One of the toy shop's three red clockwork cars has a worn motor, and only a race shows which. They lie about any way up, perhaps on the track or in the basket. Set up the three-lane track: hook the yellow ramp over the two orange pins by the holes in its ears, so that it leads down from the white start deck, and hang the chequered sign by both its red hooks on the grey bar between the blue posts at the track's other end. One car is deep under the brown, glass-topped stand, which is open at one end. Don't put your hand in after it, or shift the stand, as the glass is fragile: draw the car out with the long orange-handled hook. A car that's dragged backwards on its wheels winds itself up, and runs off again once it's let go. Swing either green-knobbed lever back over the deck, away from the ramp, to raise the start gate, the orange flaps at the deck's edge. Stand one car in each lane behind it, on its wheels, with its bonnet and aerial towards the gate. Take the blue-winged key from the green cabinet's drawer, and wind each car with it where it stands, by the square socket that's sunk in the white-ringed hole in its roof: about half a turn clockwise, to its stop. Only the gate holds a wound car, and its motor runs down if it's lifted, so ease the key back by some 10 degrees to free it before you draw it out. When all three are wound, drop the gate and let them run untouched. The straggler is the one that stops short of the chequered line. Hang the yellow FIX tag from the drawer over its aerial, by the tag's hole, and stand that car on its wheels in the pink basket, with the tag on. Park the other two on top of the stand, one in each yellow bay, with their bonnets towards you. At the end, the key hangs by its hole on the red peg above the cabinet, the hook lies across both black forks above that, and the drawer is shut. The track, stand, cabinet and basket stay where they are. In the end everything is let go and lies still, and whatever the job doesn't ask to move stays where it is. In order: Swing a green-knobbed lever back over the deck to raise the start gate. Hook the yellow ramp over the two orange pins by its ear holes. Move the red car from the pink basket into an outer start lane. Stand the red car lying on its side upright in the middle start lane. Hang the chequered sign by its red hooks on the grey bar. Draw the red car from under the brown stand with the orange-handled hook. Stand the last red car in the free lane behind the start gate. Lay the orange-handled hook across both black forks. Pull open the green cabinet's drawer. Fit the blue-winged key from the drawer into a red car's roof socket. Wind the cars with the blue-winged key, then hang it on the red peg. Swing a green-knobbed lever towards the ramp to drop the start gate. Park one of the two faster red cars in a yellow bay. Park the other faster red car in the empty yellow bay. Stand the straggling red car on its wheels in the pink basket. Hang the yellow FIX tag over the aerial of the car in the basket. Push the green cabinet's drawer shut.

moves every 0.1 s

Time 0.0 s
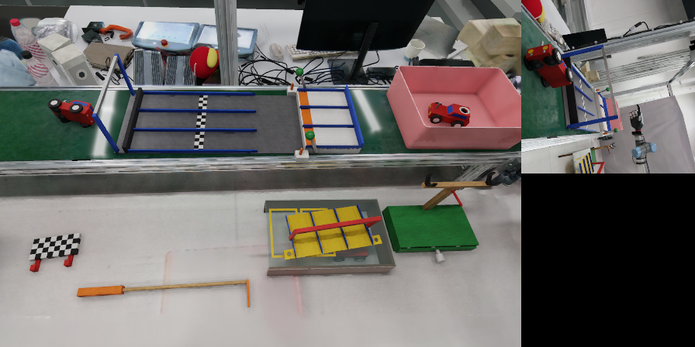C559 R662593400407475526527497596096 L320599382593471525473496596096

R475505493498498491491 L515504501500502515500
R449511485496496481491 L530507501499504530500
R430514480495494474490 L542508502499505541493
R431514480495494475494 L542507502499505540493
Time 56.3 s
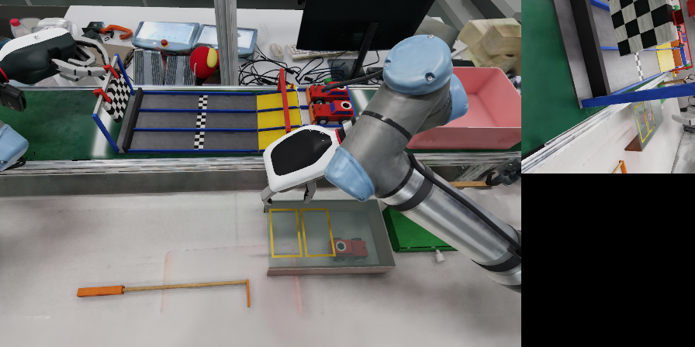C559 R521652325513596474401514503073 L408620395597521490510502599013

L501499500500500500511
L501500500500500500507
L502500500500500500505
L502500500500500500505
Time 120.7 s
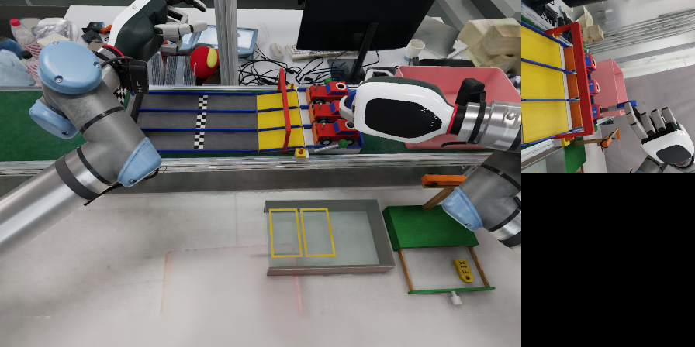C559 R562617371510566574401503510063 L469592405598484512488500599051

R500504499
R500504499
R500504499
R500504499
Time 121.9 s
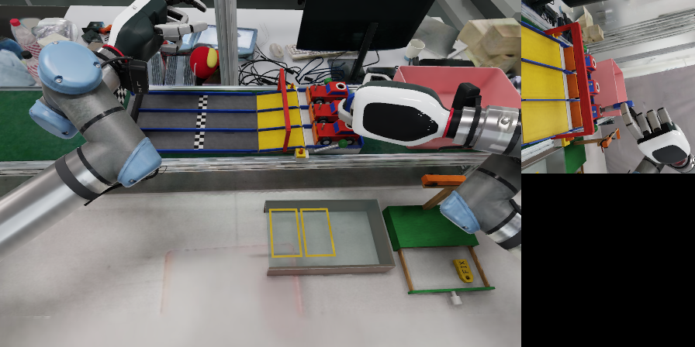C559 R562620371510566574401503510063 L469592405598484512488500599051

R500505499
R500505499
R500504499
R500504499
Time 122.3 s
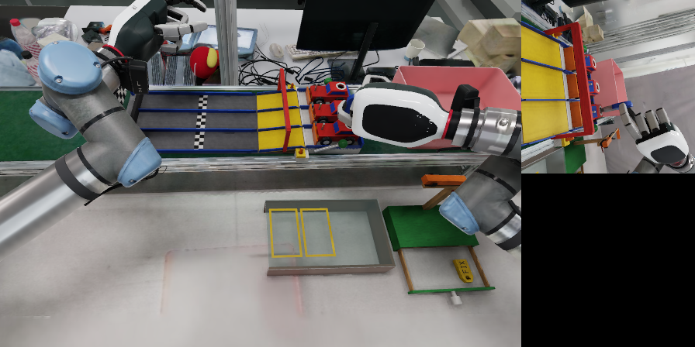C559 R562621371510566574401503510063 L469592405598484512488500599051

R499505499
R499504499
R500503499
R500502499
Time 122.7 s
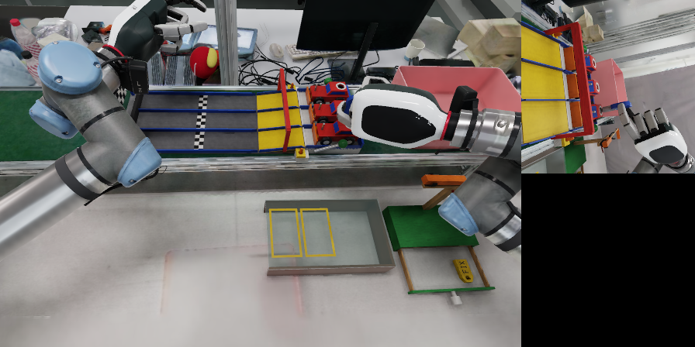C559 R562621371510566574401503510063 L469592405598484512488500599051

R500502499
R500502499
R500502499
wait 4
R499500498502500499490
R499501497504500499490
R500501497506500500490
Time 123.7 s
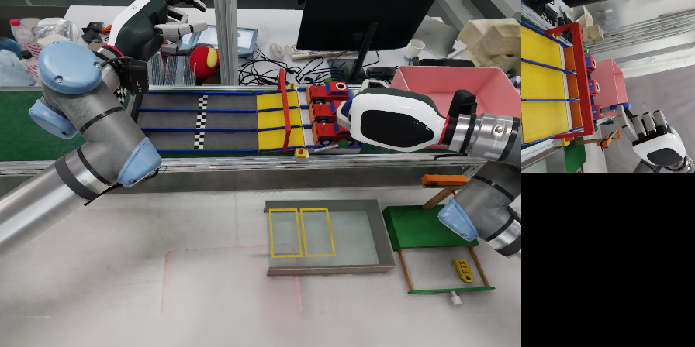C559 R562622370510565576401504510063 L469592405598484512488500599051

R500500497506500500490
R500499498504500500490
hold
hold
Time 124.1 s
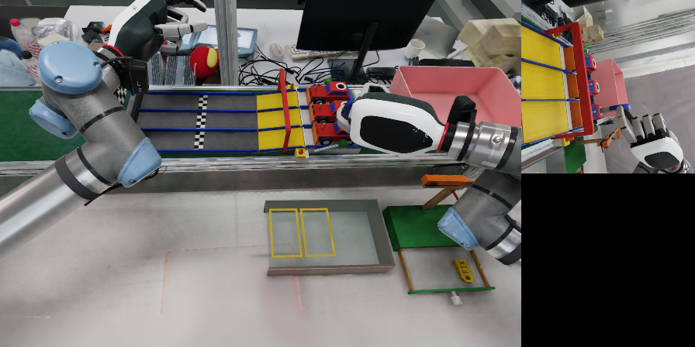C559 R562622369510561579401503510063 L469592405598484512488500599051

hold
R500499500500500500527
R500499500500500500527
R500499500500500500521
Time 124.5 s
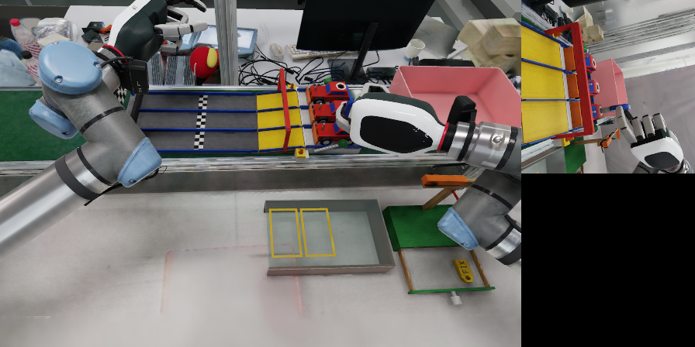C559 R562622369510561579401503510070 L469592405598484512488500599051

R500499500500500500506
R500500500500500500505
R500500500500500500505
R500500500500500500505
R500500502489501498500
R500499504479502496500
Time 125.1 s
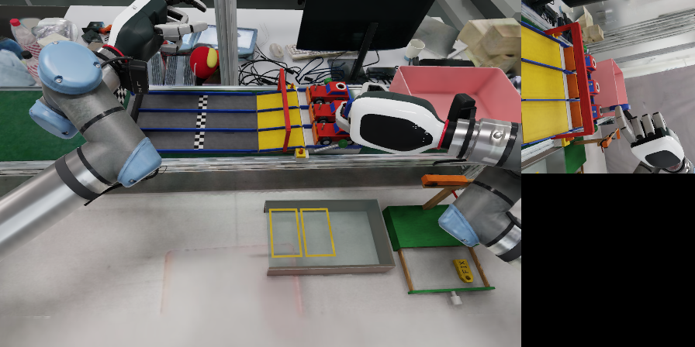C559 R562623369512566574401506511072 L469592405598484512488500599051

R499497505472502495500
R499498504472502495500
R500500505472502494500
R500499505472502494500
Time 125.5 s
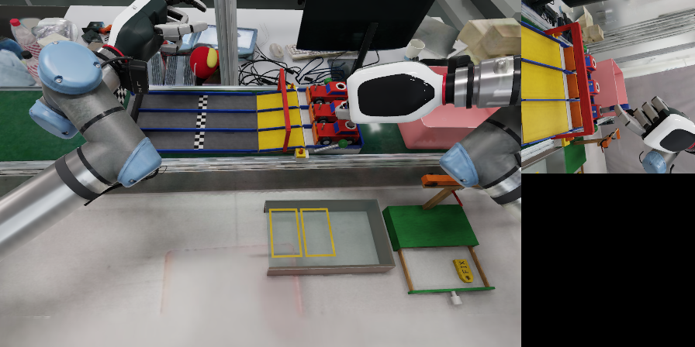C559 R562622371518585549402515510072 L469592405598484512488500599051

R499499505472502494500
R499499505472502495500
R499500503483501497500
R500500502493501499500
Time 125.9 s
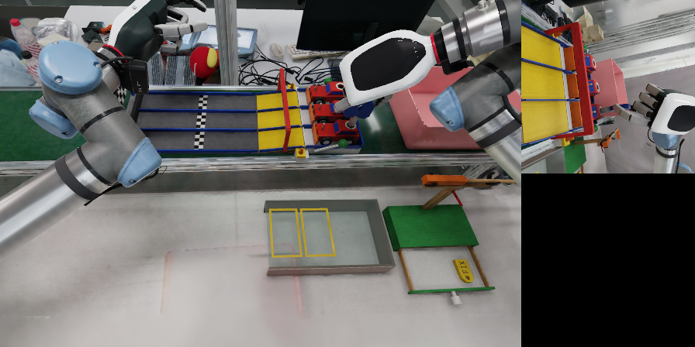C559 R562622372524595518403524505072 L469592405598484512488500599051

hold
hold
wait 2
R501502499
R501504498
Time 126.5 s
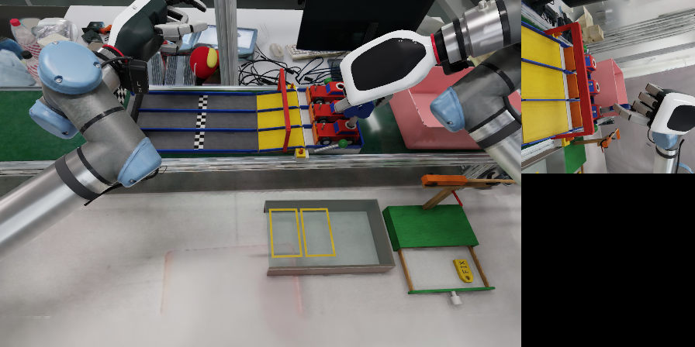C559 R562622373525595518403524506072 L469592405598484512488500599051

R501504498
R500502499
R500500500500499500460
R500500500500499500460
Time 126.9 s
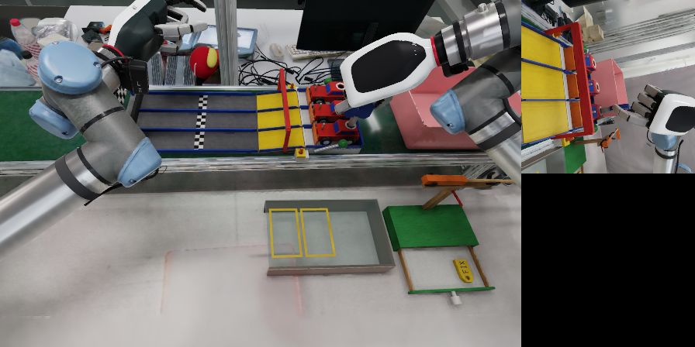C559 R562623372524595518403524505067 L469592405598484512488500599051

R500500500500500500460
R500500500500500500460
R501500500500500500460
hold
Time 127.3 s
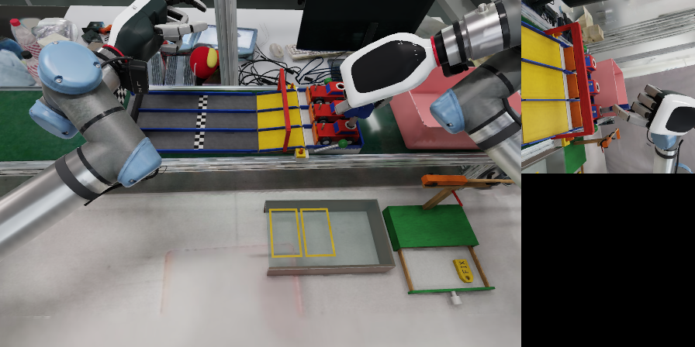C559 R562623372524595518403524505067 L469592405598484512488500599051

hold
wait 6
R500499501500508501490
R500499501499515502490
R500499500499528502490
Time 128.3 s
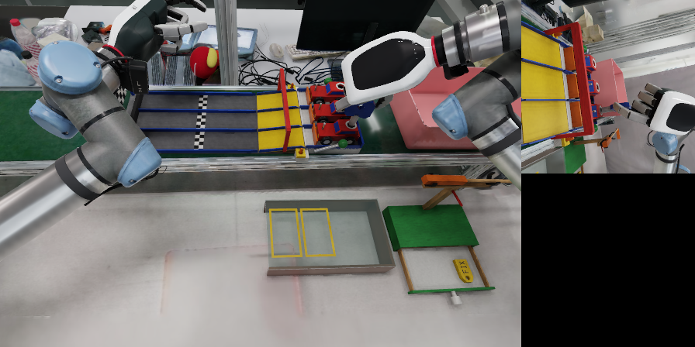C559 R563622372525596516404523514067 L469592405598484512488500599051

R499500499500534501490
R500500499500541500490
R500500500500542500490
R499500500500542500490
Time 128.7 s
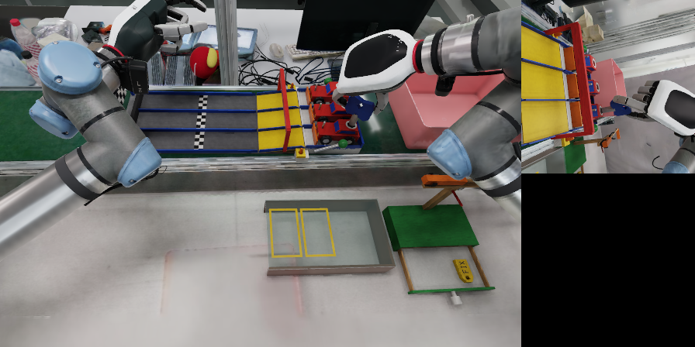C559 R563622373529596500425523562067 L469592405598484512488500599051

R499500499500542500490
R498500499500542500490
R498500499500542501490
R498500499501542500490
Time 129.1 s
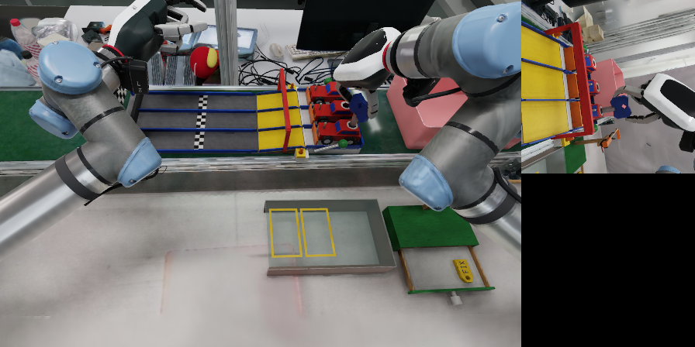C559 R563622373524596485469523592066 L469592405598484512488500599051

R498499499501542500490
R498499499500526500490
R498499500500510501490
hold
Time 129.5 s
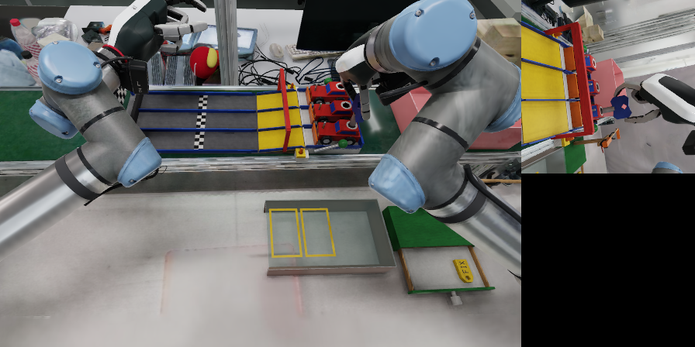C559 R563622372519596478497523597066 L469592405598484512488500599051

hold
hold
hold
R499500499502516500490
R499500497504531499490
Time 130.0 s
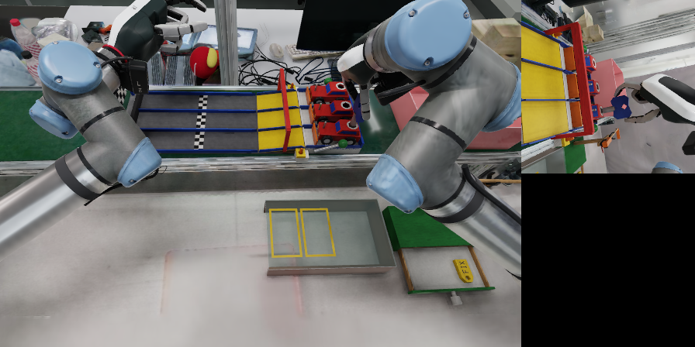C559 R563622372516596478508521597066 L469592405598484512488500599051

R497500498503542499490
R498500499501542500490
R497500500500542501490
R498499500500542500490
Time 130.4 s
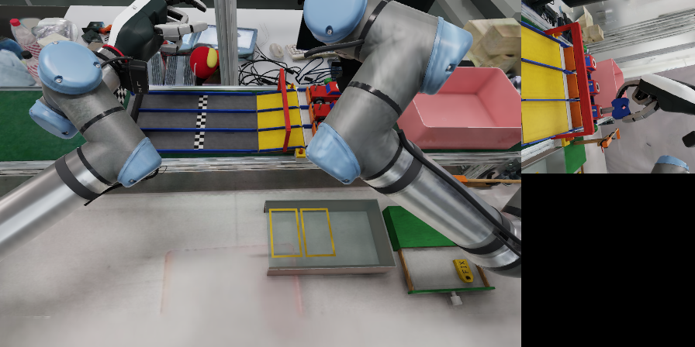C559 R563623372503596474558519579066 L469592405598484512488500599051

R497499500500542500490
R498499500500542500490
R498499500500542500490
R498499500500542500490
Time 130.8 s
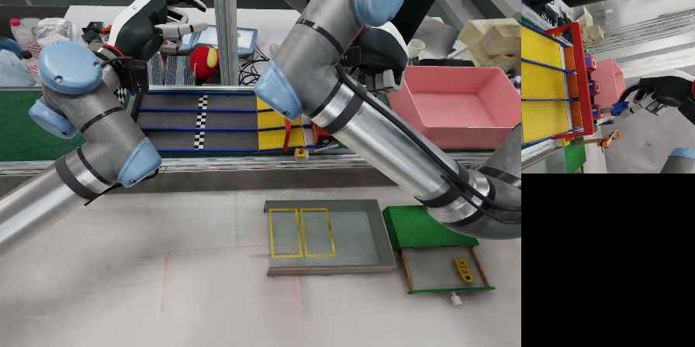C559 R563623372490596476591519538066 L469592405598484512488500599051

R498498500500537500490
R498498500501532501490
R499499500500524501490
R499499500500520500490
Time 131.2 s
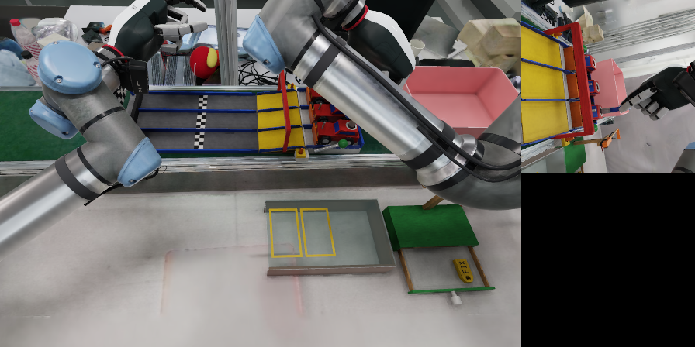C559 R563623372481596482598520500066 L469592405598484512488500599051

R499499500500511500490
R499499500501505500490
hold
hold
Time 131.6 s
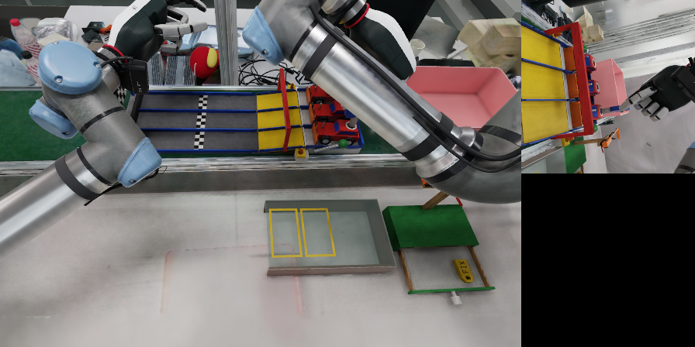C559 R563623372480597483598519493066 L469592405598484512488500599051

hold
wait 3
R499499500500495500490
R499499500500490500490
R500500500500486500490
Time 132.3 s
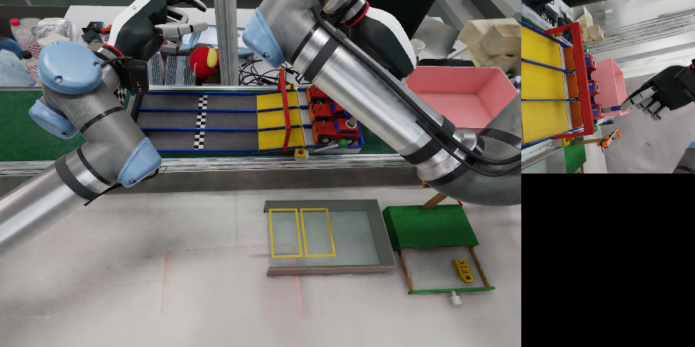C559 R563622372480597483598520499066 L469592405598484512488500599051

R500502499499486499490
R500502499499491499490
R499502499499496499490
R500485499
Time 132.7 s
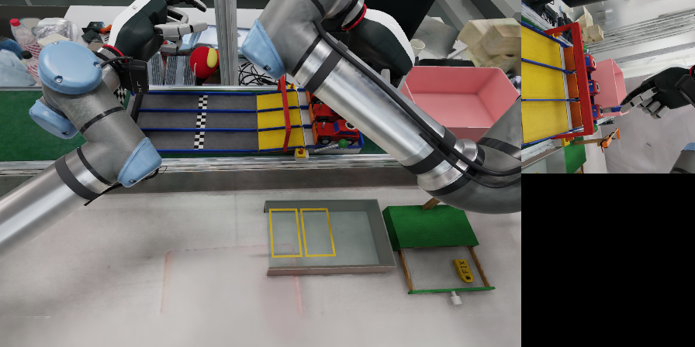C559 R563622372483596480598519510066 L469592405598484512488500599051

R500467499
R500470500
R500486500
R500499505500479500490
